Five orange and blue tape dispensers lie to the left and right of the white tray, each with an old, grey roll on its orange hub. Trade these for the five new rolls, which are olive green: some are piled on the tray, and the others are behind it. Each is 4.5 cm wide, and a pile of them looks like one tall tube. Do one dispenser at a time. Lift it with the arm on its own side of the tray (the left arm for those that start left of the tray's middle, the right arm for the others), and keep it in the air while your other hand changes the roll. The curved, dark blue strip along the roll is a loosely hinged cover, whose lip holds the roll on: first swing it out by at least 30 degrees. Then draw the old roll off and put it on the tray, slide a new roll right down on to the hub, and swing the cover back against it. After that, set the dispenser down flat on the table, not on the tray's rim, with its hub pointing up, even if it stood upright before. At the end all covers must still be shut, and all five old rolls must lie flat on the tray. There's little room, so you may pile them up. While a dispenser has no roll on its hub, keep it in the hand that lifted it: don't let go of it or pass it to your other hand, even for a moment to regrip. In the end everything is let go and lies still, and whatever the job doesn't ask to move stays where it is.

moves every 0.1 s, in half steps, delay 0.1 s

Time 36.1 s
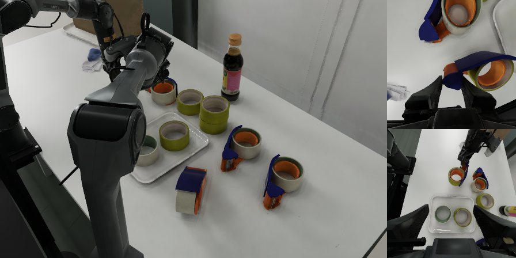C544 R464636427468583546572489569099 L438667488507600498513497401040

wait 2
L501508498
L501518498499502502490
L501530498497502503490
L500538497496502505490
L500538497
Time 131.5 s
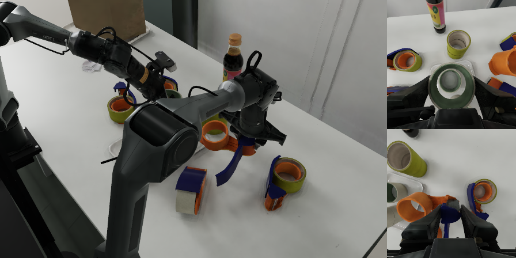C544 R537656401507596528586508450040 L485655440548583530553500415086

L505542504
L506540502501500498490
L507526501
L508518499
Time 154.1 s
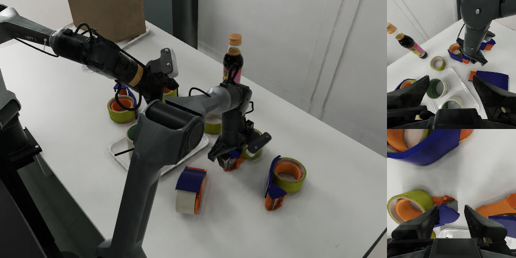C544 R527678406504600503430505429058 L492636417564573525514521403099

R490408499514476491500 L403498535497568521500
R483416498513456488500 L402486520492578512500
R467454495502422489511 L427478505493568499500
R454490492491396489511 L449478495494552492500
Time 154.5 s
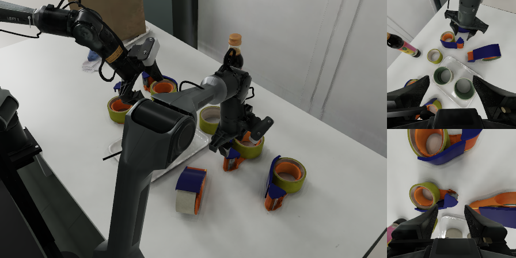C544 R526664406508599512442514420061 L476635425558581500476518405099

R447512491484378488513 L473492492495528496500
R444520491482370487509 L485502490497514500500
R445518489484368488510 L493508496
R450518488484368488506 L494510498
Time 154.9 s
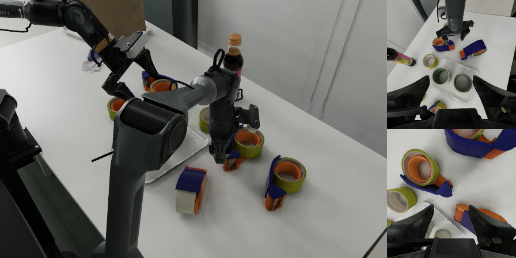C544 R518666403504600508503508400078 L472631424560579488460517410099

R452516487485368490505 L496508499
R455516487485366490500 L496510499
R458514487487372491500 L496508499
R461514487488376492500 L497506500
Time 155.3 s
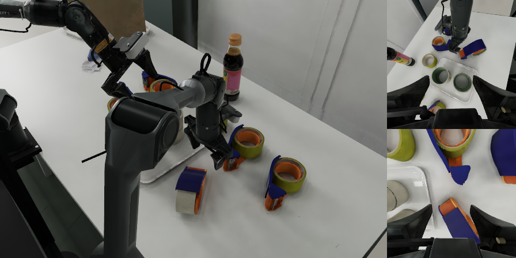C544 R509669400502600502569500428084 L471632424560579487459516410099

R471510491492402493500
R481506494495426496500
R492500501498460496500
R499496504501480496500
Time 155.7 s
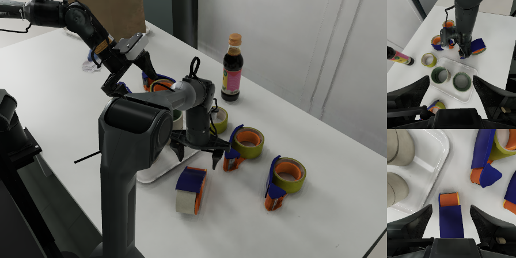C544 R504672397501600498596499472084 L471633424559580487459516410099

R500496506501492496500
R502496504501496496500
R502496504501496496500
R502496504
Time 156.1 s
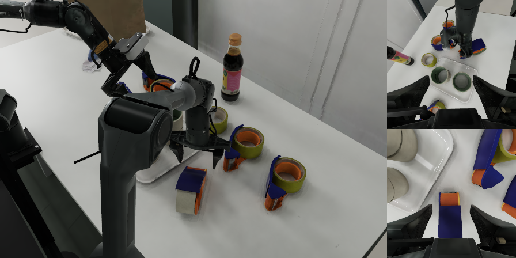C544 R504672397501600498597498476084 L471633424559580487459516410099

R502496504
R502498504
hold
hold
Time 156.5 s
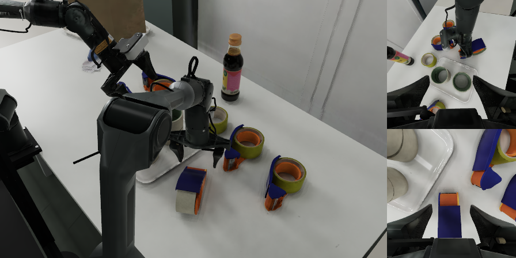C544 R504671397503600498597497477084 L471633424559580487459516410099

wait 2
R497510503500498503500
R496520505499498504500
R495540506496498507500
R492562506495498509500
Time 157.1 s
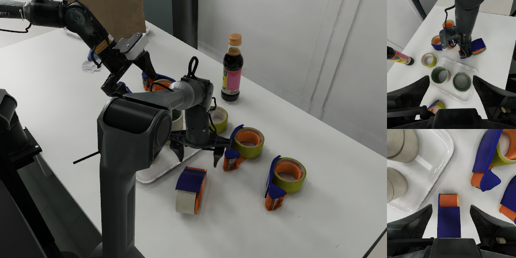C544 R505672398503600499598497479084 L471633424559580487459516410099

R492572503495498509500
R490572502498500509500
R491558498498502506500
R491544498498502506500
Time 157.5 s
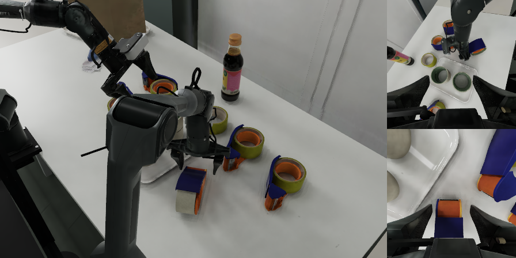C544 R504681399501600498598499481084 L471633424559580487459516410099

R493528499
R494518498
R493512496
R493512496
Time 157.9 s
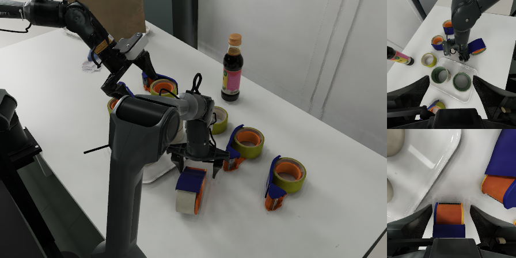C544 R504684399501600497598499481084 L471633424559580487459516410099

R493512496499502504460
R493512496499502504460
R493510496499502504460
R497506497497502503460
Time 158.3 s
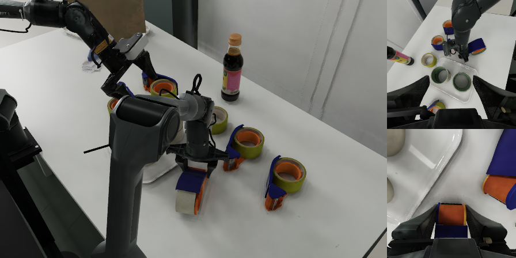C544 R504685399500600498598500481058 L471633424559580487459516410099

R497506497499502502460
R497506497499502502460
R497486497
R497466497
R497448497
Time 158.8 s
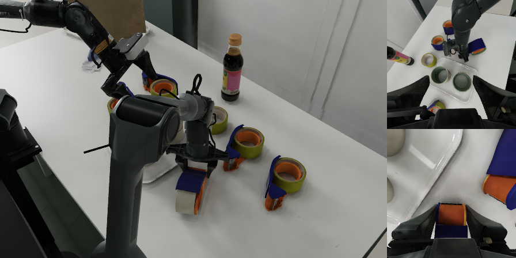C544 R504685399500600498598500481058 L471633424559580487459516410099

R500430500
R505434507
R508448507
R506464505
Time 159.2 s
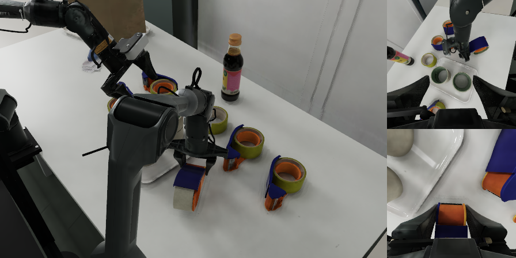C544 R503680398497600495598502480058 L471633424559580487459516410099

R507470504
R507470504
R507470504
R507474504
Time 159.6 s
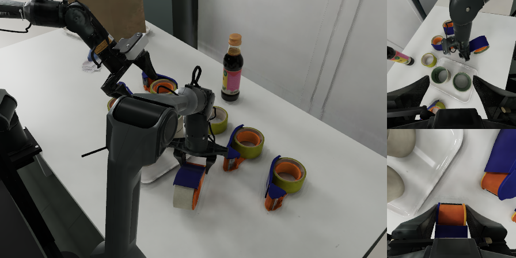C544 R503679398497600496598502480058 L471633424559580487459516410099

R506484502
R504492501
R503498500
hold
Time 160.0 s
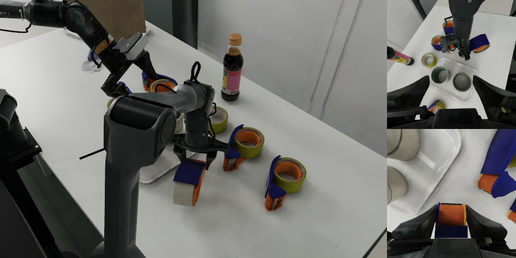C544 R503676399498600497598501480058 L471633424559580487459516410099

hold
R497496497506502508490
R491494495513506519490
R473488492528514541490
R455486490541520560490
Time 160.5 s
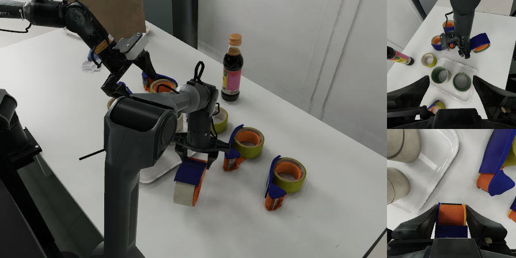C544 R503674398493600501597507478058 L471633424559580487459516410099

R443482495554528572490
R441478504563534574490
R441476509563540571490
R446476513561542567490
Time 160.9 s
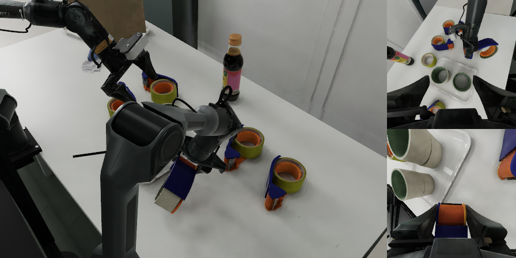C544 R494671396459586531582550470058 L471633424559580487459516410099

R458480514549536554490
R468482512538528539490
R479488508521516524490
R486494504511508515490
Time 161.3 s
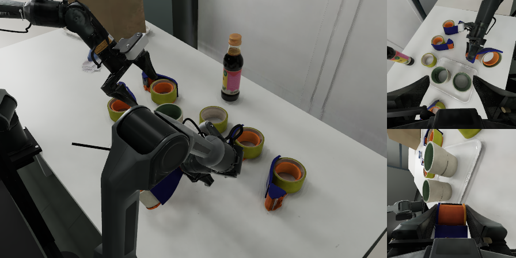C544 R488668398448562559560576473058 L471633424559580487459516410099

R492498501505504510490
R491502498502504507490
R491504498501502508490
R490504499499502507490
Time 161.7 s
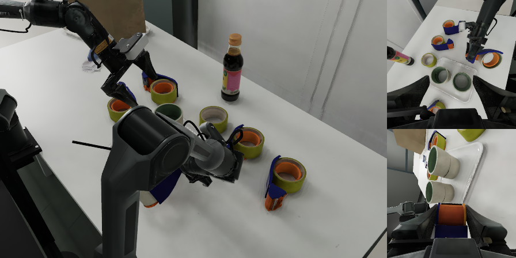C544 R488667398448559562557578474058 L471633424559580487459516410099

R493502499
R496502499
R496502499
hold
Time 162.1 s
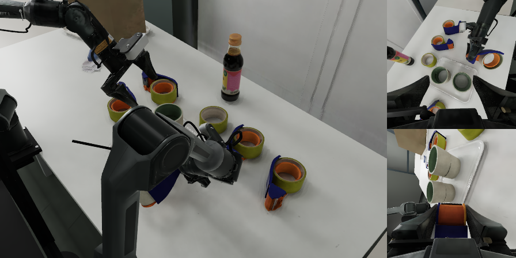C544 R487667398447558562556579474058 L471633424559580487459516410099

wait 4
R500508500
R500514500
R501522498500502500490
R501526498
R504526498
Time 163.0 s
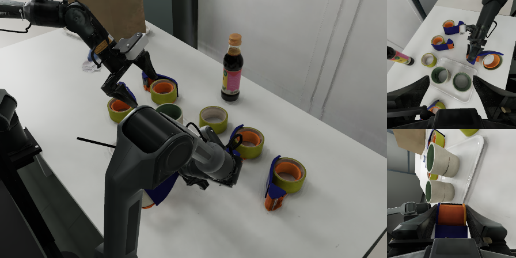C544 R486670398446557562554580473058 L471633424559580487459516410099

R508520499
R508520499501502493490
R508520499500502494490
R508522499
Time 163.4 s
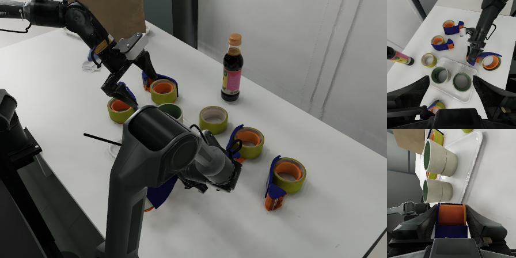C544 R486672397446556562553580473058 L471633424559580487459516410099

R508518499
R508516499
R508514499
R508512499
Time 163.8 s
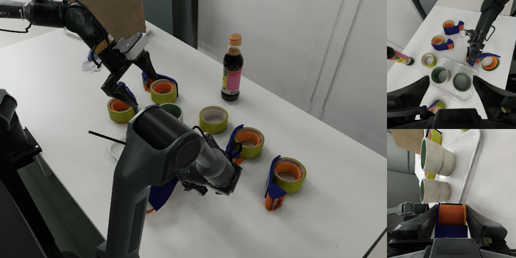C544 R486674397446557562553580473058 L471633424559580487459516410099

R508508499
R507506498500502494514
R507506498500502494514
R508506499500502494512
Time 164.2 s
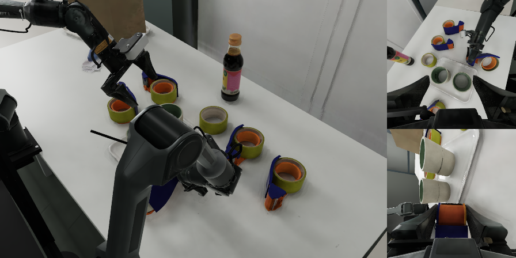C544 R486675397446557563553580473065 L471633424559580487459516410099

R508504499
R506504500
R503502500
hold
